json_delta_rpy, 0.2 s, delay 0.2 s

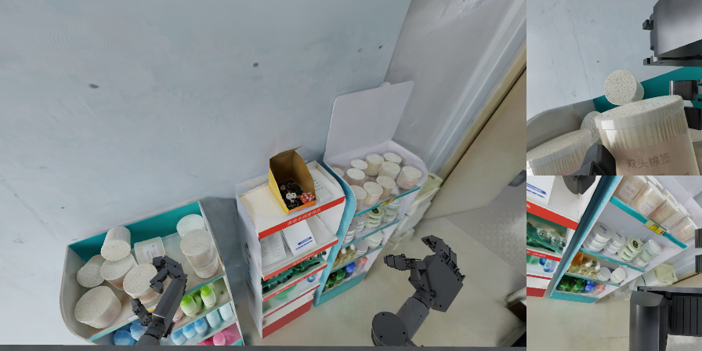R 422 -455 109, 72 16 -67, -17 98 5, 124, tips -60 -28 152, -102 -169 146, -78 -190 142, -6 -90 64. L 348 350 87, 25 97 -6, 95 -24 20, 78, tips -57 69 138, -78 163 130, -49 175 130, -11 105 32. Base. Camera 55 0 778, 75 0 -66, 0 -100 0

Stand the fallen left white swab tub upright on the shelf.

{"left": {"position": {"x": -0.3, "y": 1.3, "z": -1.7}, "rotation": {"roll": -0.2, "pitch": 0.0, "yaw": 0.2}, "grip": 0.48}}
